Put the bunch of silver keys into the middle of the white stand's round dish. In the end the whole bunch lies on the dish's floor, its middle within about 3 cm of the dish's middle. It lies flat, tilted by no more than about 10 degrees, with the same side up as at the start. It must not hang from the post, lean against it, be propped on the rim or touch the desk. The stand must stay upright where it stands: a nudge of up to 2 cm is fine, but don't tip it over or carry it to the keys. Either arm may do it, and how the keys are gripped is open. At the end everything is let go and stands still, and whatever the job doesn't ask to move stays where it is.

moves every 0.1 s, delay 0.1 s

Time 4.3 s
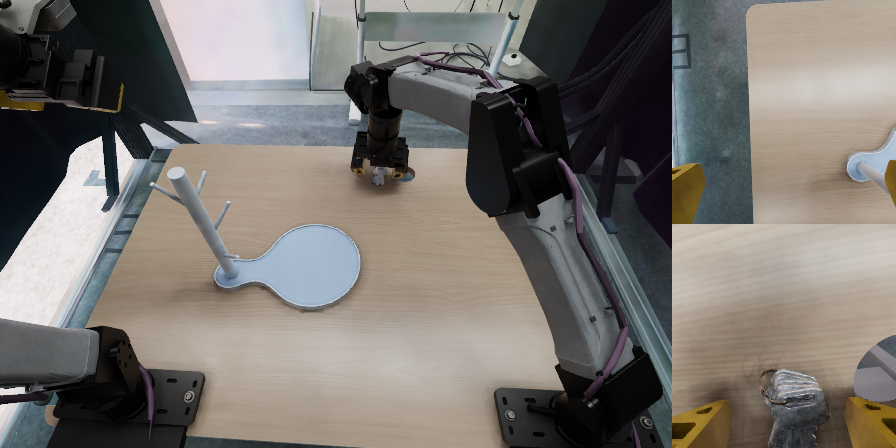C553 R523640387502598518599500484059 L419567347503588546600500494094

R503516502
R503519502
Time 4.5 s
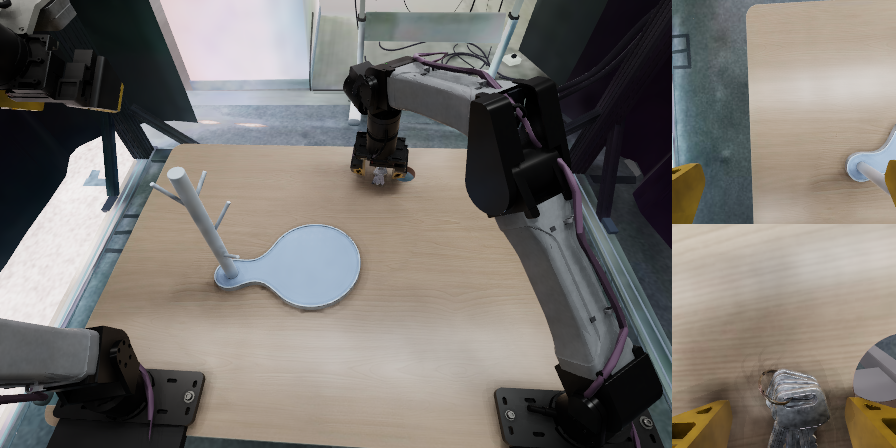C553 R523640387503598518599500484059 L419567347503588546600500494094

R503510502
R503501502
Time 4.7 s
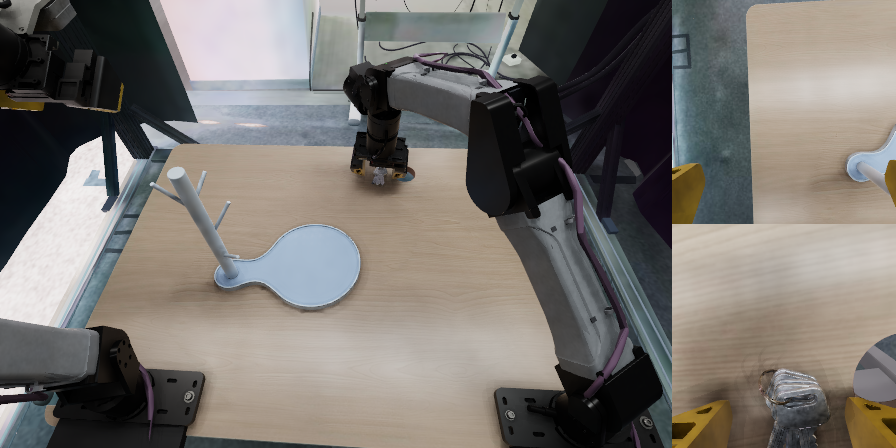C553 R523640387503598518599500484059 L419567347503588546600500494094

R503502502500500499460
R503502502500500499460
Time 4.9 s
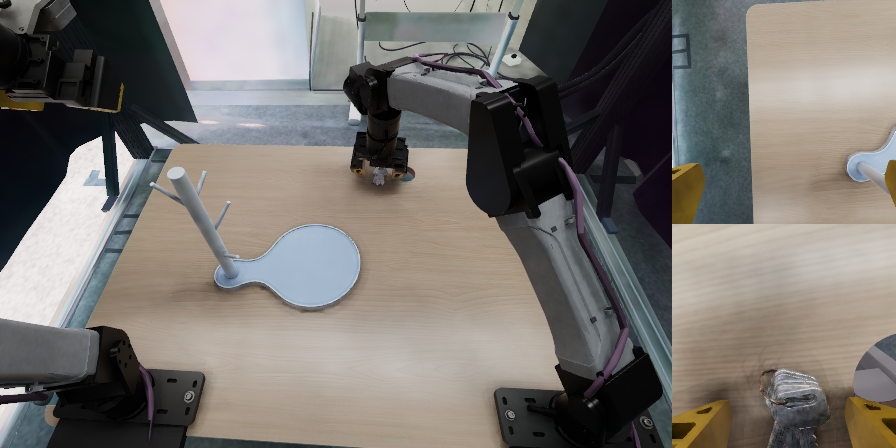C553 R523640387503598519599500484050 L419567347503588546600500494094

R503502501500500499460
R503502501500500500471
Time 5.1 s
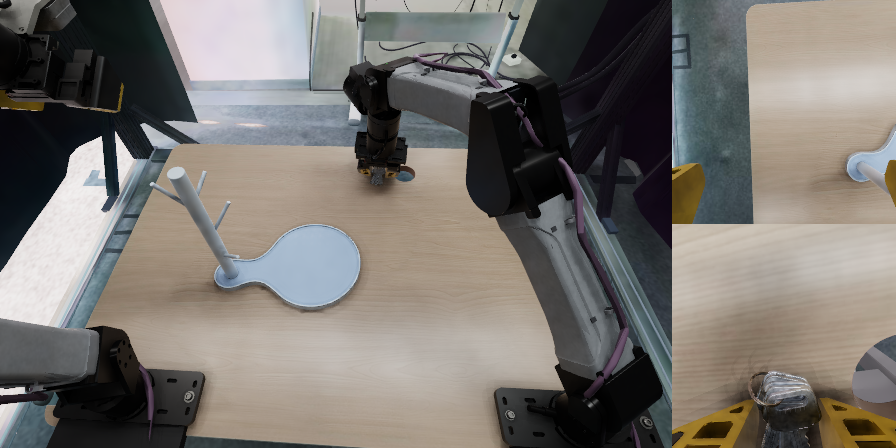C553 R523640388503598519599500484031 L419567347503588546600500494094

R503502501500500500470
R502502501500500500470
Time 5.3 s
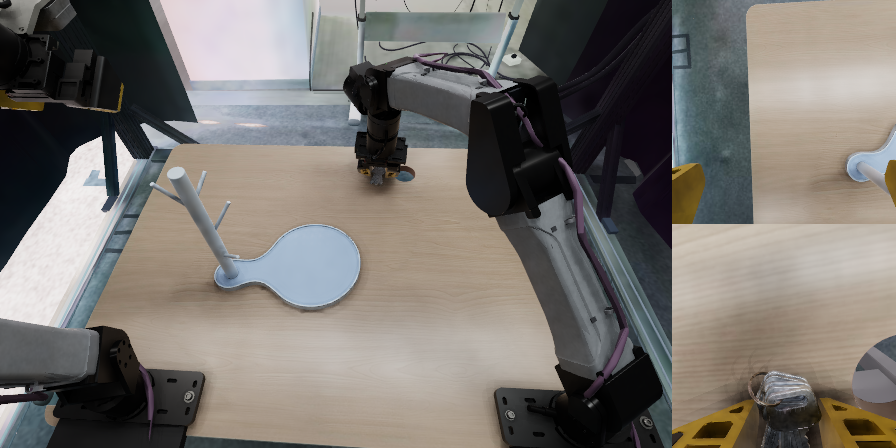C553 R523640388503598519599500484031 L419567347503588546600500494094

R501496500
R501489499
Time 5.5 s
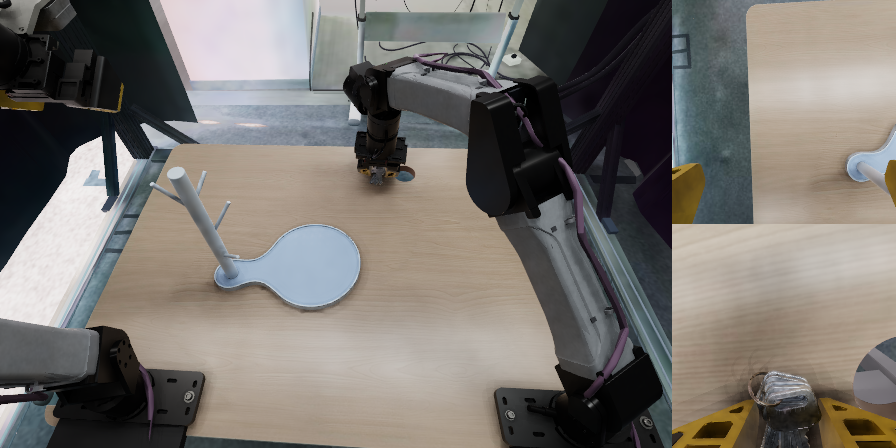C553 R523640388503598519599500484031 L419567347503588546600500494094

R501478499
R501467499
R500463501
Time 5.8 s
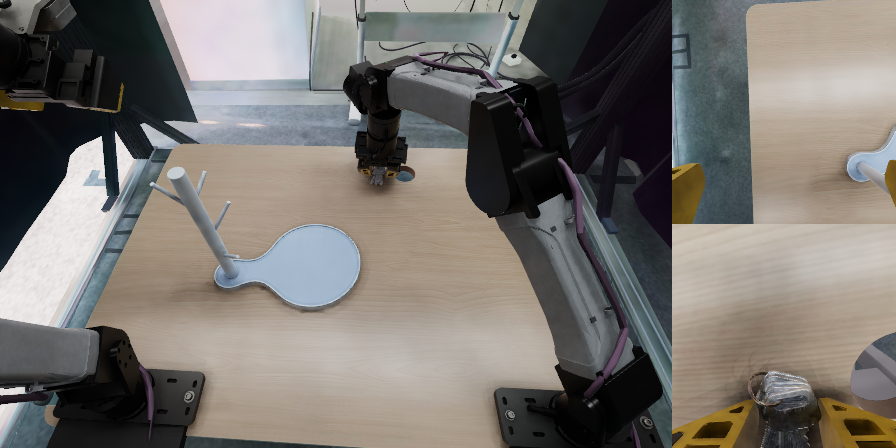C553 R523639388504598518599499484031 L419567347503588546600500494094

R501464500
R503476496
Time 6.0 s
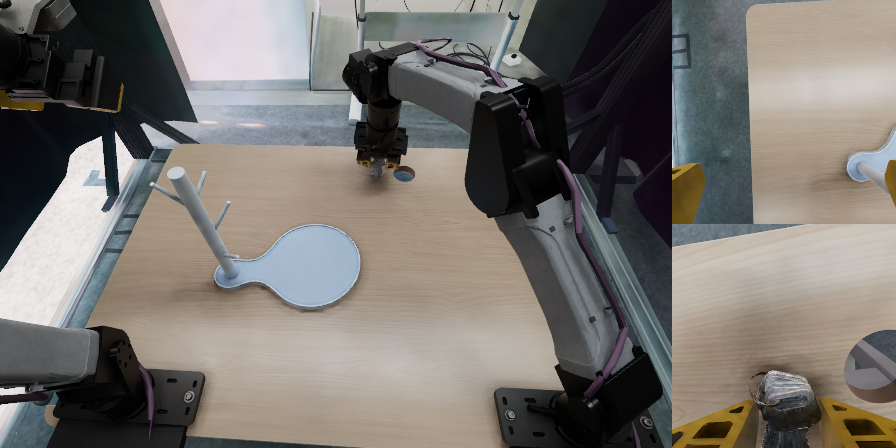C553 R523633389503598520599501484031 L419567347503588546600500494094

R504487494497500498490
R503493494497500498490
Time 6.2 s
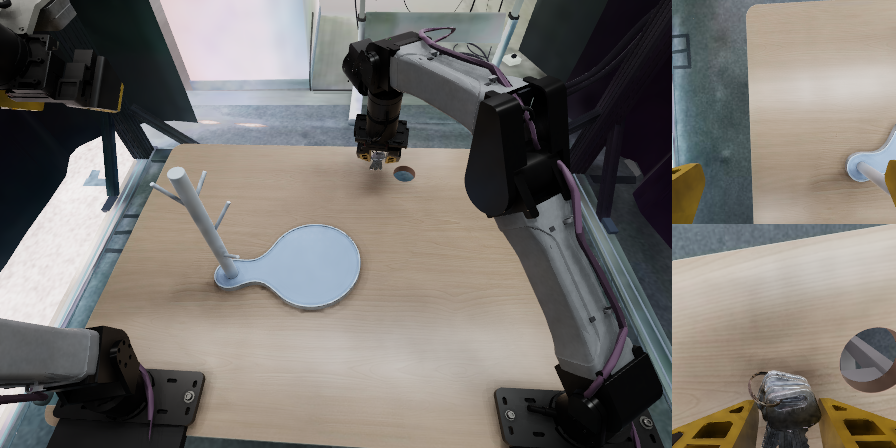C553 R523630389503598520599501484031 L419567347503588546600500494094

R502492497
R502490498
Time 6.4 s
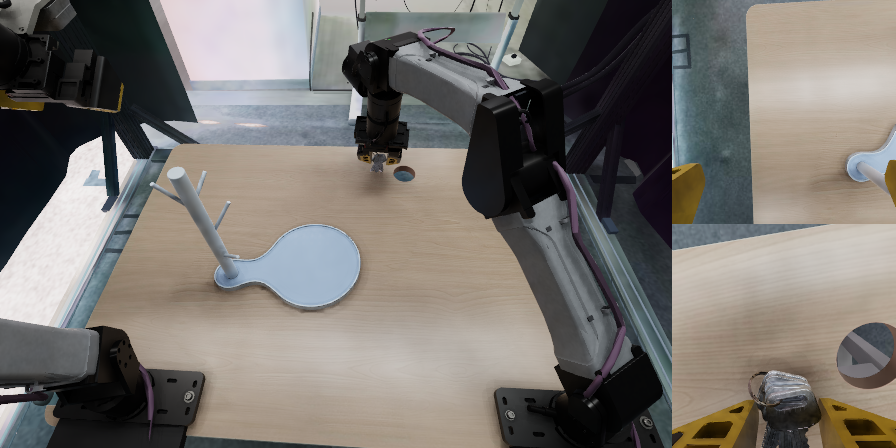C553 R523631388504598518599499484031 L419567347503588546600500494094

R502489499
R501489501
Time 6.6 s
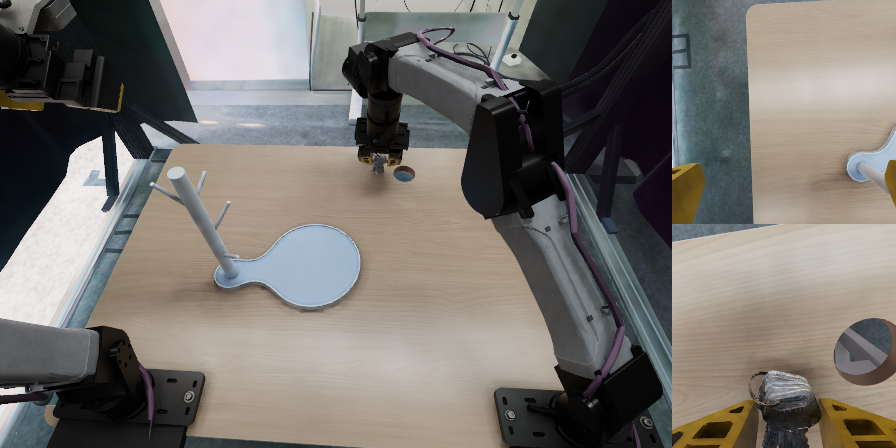C553 R523631387504598517599498484031 L419567347503588546600500494094

R500491501
R500492501
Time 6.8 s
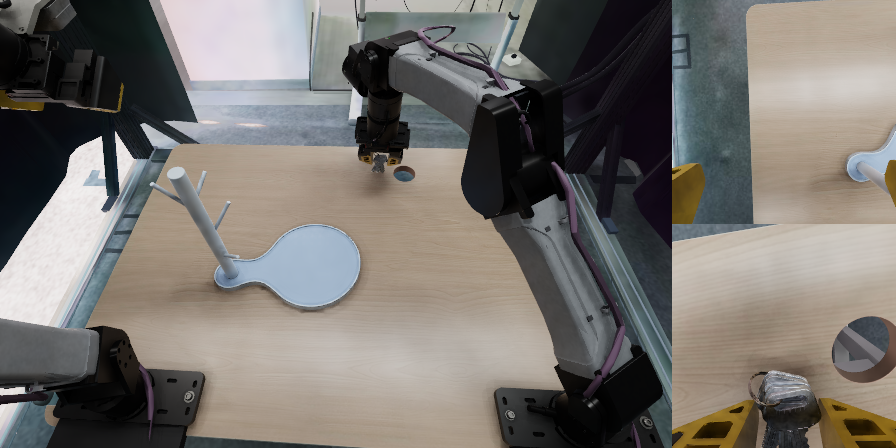C553 R523630387504598517599498484031 L419567347503588546600500494094

R500494501
R501496501
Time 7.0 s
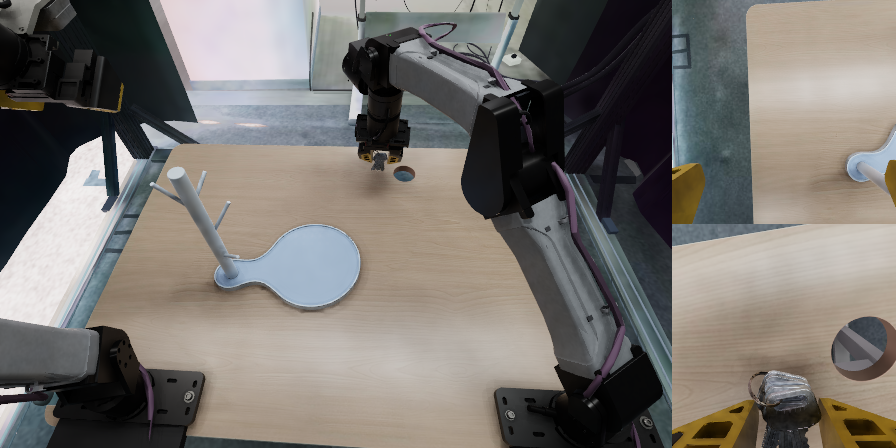C553 R523630387504598517599499484031 L419567347503588546600500494094

R500497501
R500497500
R500497501
R500497501
R500497501
R500497501
R500497501
R500497501
R500497501
R500497501
R500497501
R500497501
R500497501
R500497501
R496493495501499501490
R493488489501498501490
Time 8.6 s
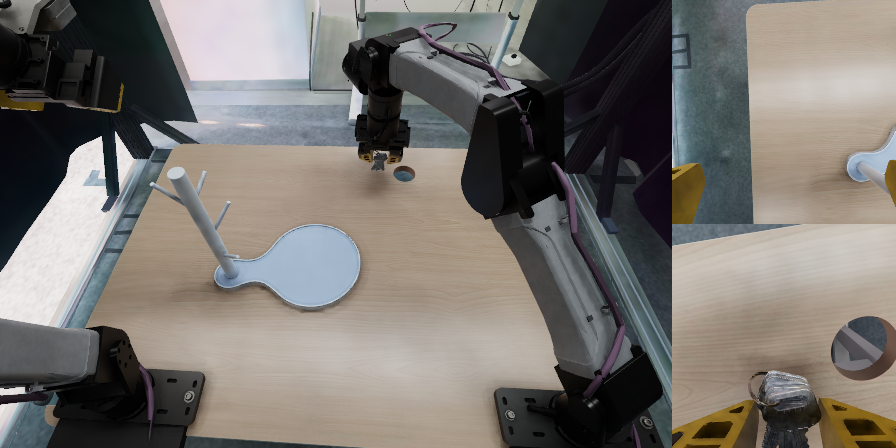C553 R523629387504598517599499484031 L419567347503588546600500494094

R487486477501496500490
R479487468501494500490
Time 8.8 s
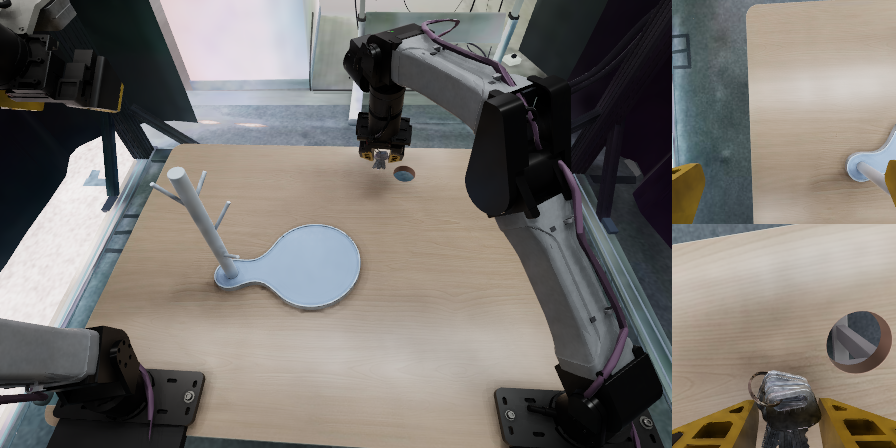C553 R524627386504598518599499485031 L419567347503588546600500494094

R479495474500495500490
R477500473500495501490
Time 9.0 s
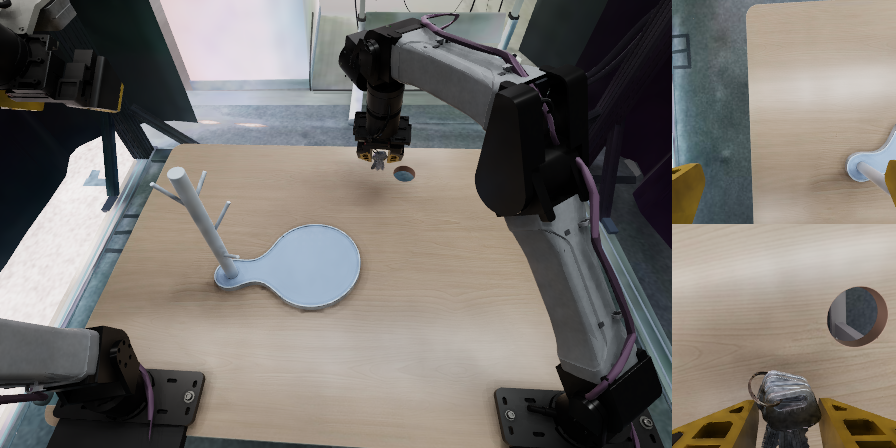C553 R521623381504598519599499488031 L419567347503588546600500494094

R478505473500496501490
R480507466498497500490
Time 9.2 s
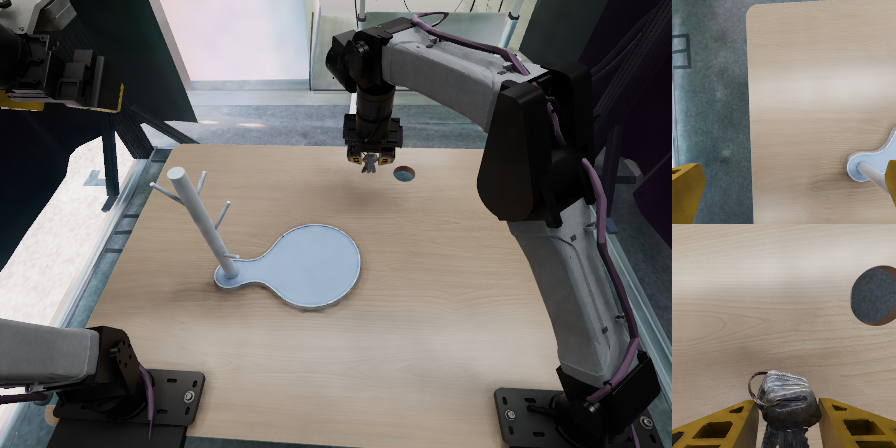C553 R517622377502598519600499492031 L419567347503588546600500494094

R475504464500496500490
R471504463501495501490
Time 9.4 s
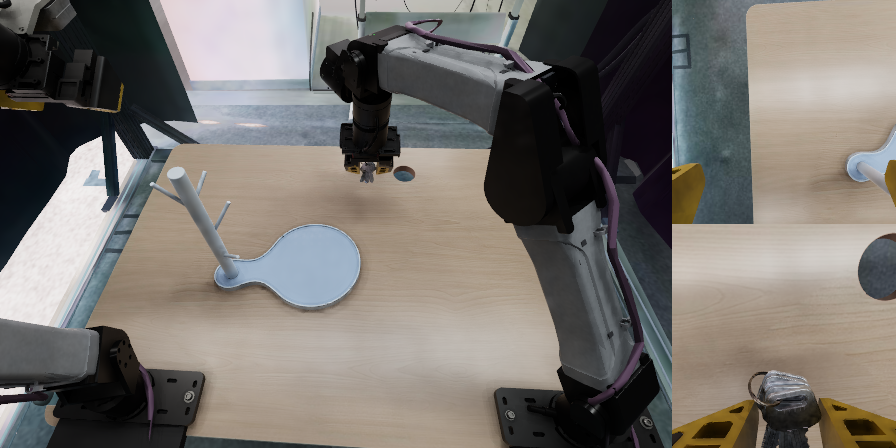C553 R515622371503598518600498494031 L419567347503588546600500494094

R472505461501495501490
R474508462500496501490
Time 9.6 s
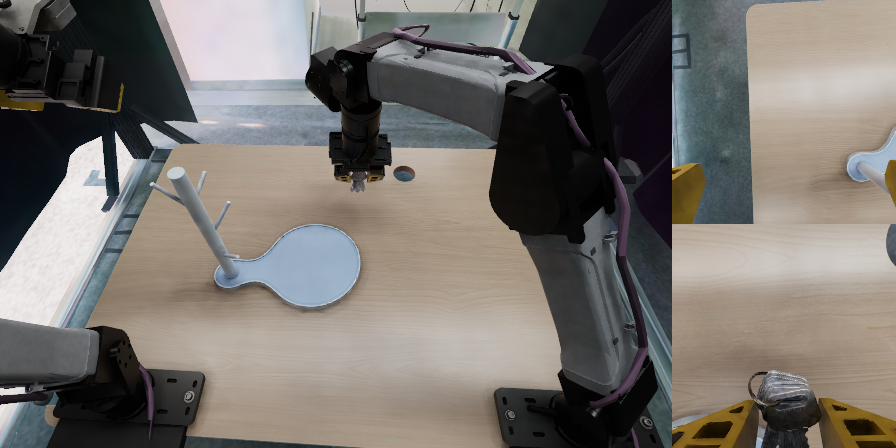C553 R510621365502598519600499499031 L419567347503588546600500494094

R476510464500497500490
R476512463500497500490
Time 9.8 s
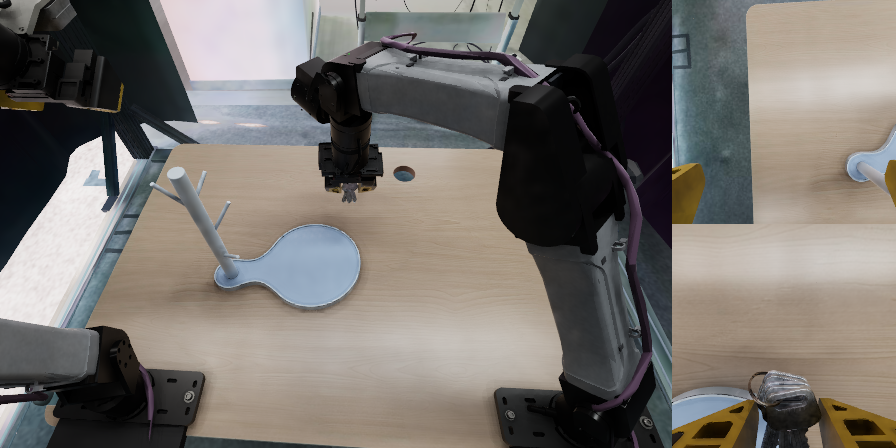C553 R506621358500598519600499502031 L419567347503588546600500494094

R484511475
R484513474500498500490
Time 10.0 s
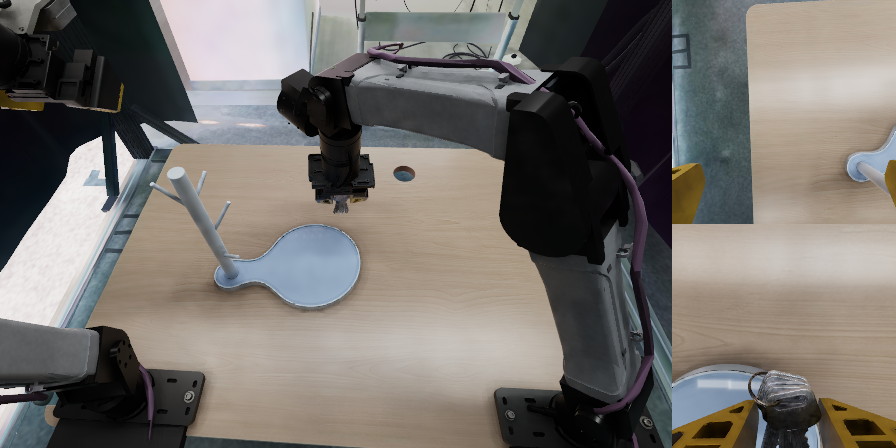C553 R502622353500598519600499505031 L419567347503588546600500494094

R483514473500498500490
R481517466500497500490
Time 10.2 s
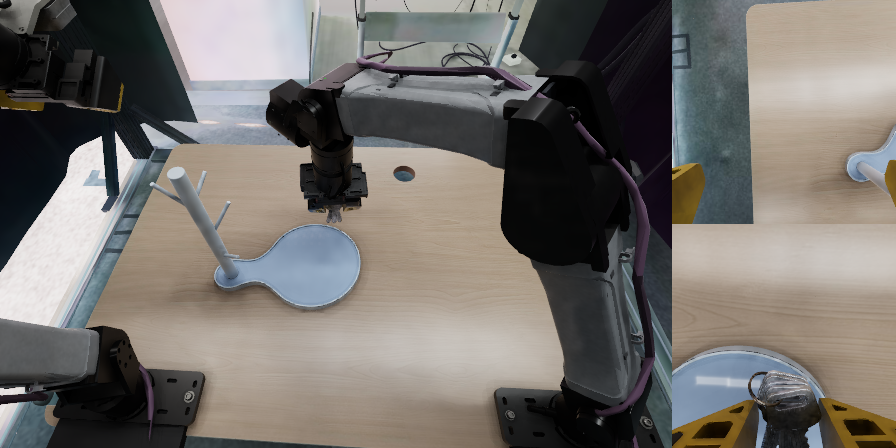C553 R500623349499598519600499507031 L419567347503588546600500494094

R477521461500497500490
R476524461
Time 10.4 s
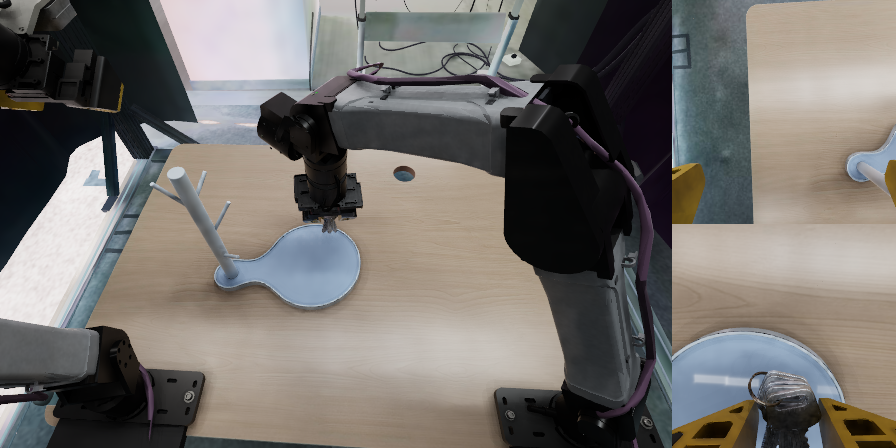C553 R497625344499598519600499510031 L419567347503588546600500494094

R483521473
R489523482
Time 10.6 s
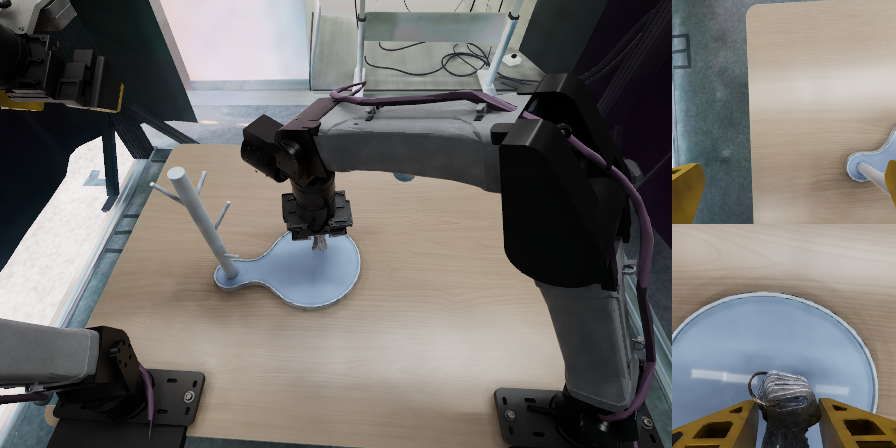C553 R492627337498598519599499512031 L419567347503588546600500494094

R493525488
R497528492
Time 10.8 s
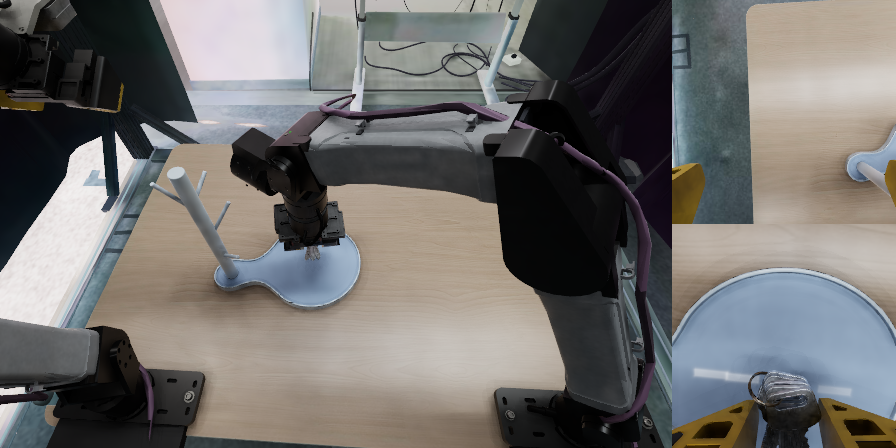C553 R490629334497598519599500512031 L419567347503588546600500494094

R499529494
R500529495
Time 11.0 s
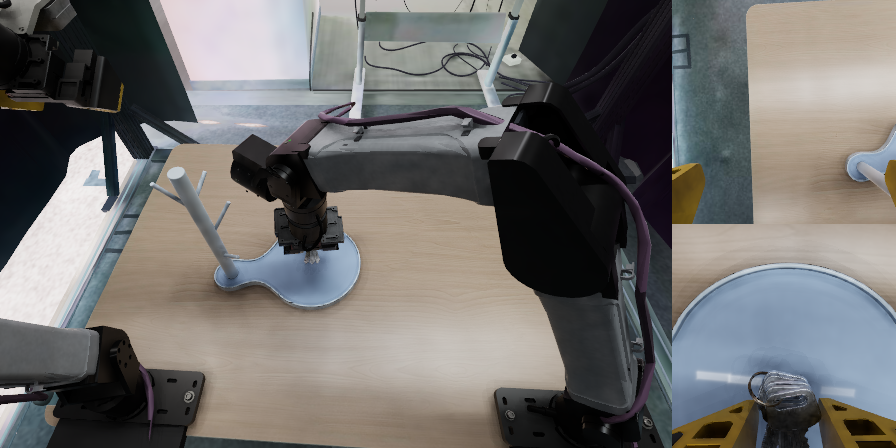C553 R490630334497598520599501511031 L419567347503588546600500494094

R502530496499500497490
R502524496498500496490
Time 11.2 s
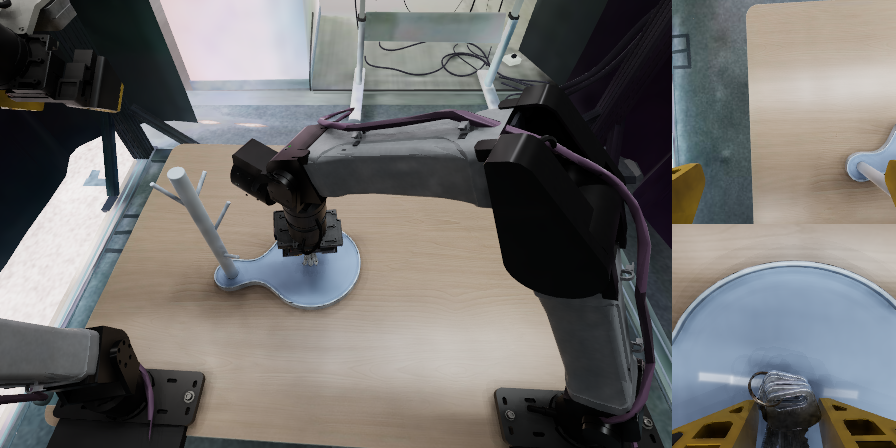C553 R489632334496598520599502511031 L419567347503588546600500494094

R503519496498500496490
R503518496498500496520
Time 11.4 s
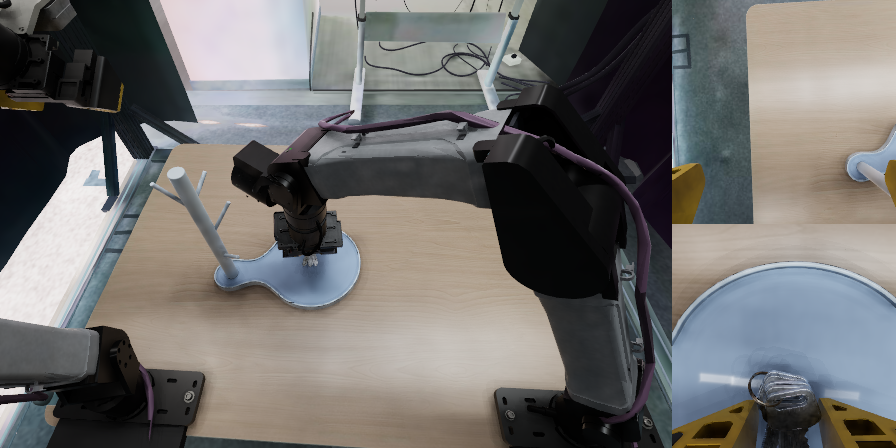C553 R489632334495598521599502511031 L419567347503588546600500494094

R503518496498500496520
R503518496498500496519
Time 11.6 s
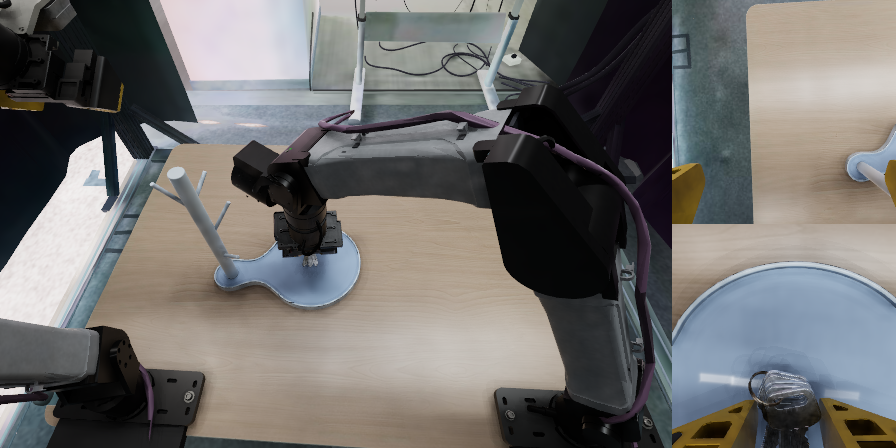C553 R489632334495598521599502511040 L419567347503588546600500494094

R503518495498500496500
R503518496498500496500
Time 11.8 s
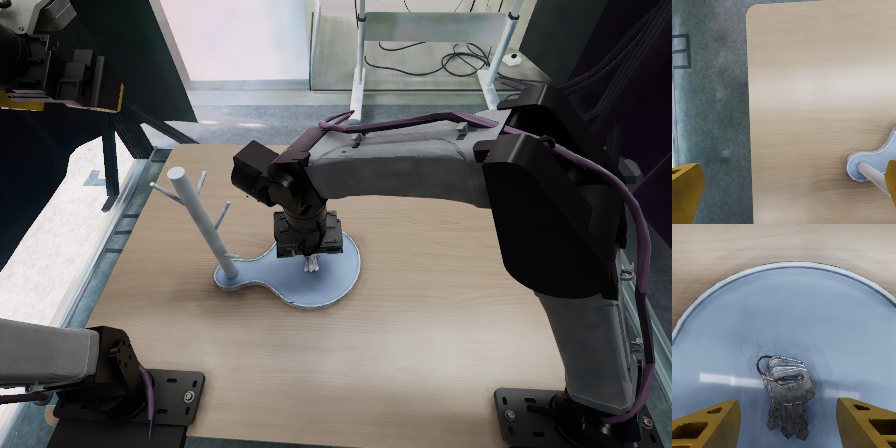C553 R489632334495598521599502510050 L419567347503588546600500494094

R503518496498500496500
R503517496498500496500
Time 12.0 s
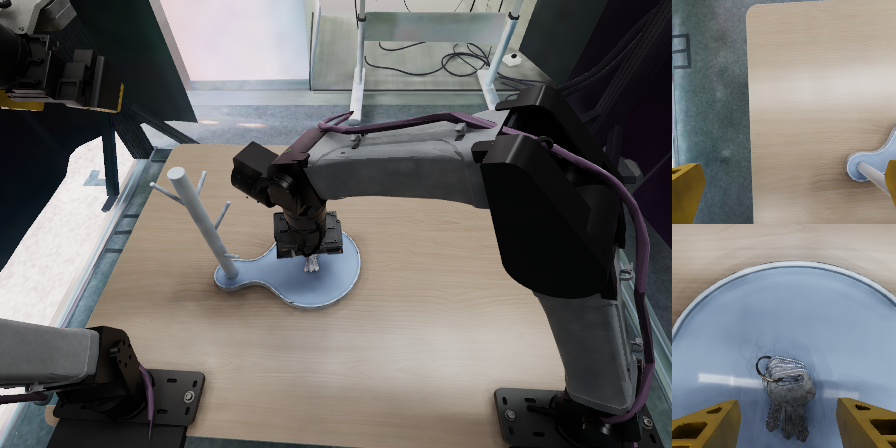C553 R489633334496598521599502511050 L419567347503588546600500494094

R503503495498500497500
R502488494
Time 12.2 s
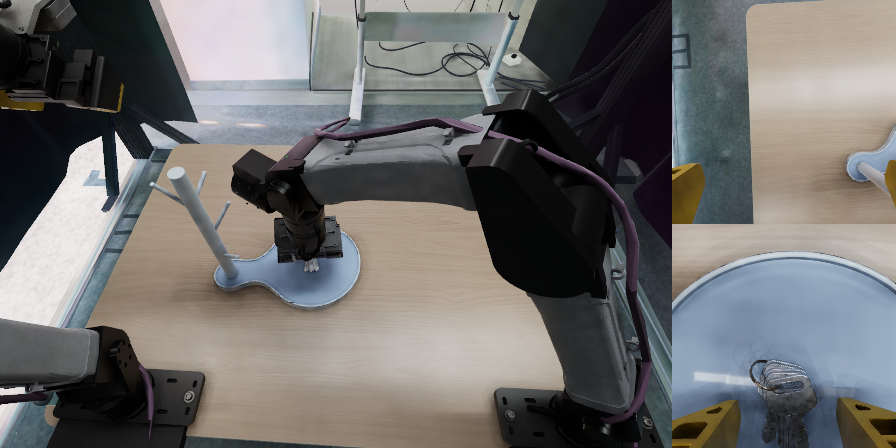C553 R489636333498598519599500511050 L419567347503588546600500494094

R503463491
R502442489
